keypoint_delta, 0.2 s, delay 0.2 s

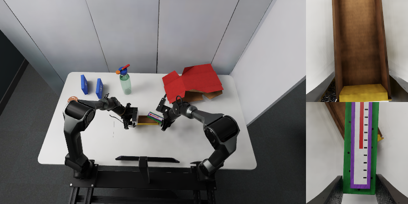R 72 908 416, -26 96 13, 46 0 89, 37. L -115 964 447, 45 90 0, 0 0 -100, 53. Camera 978, 0 86 51, 100 0 0

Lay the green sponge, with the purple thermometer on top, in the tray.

R468499525508499485476498484 L500500500500500507500500493
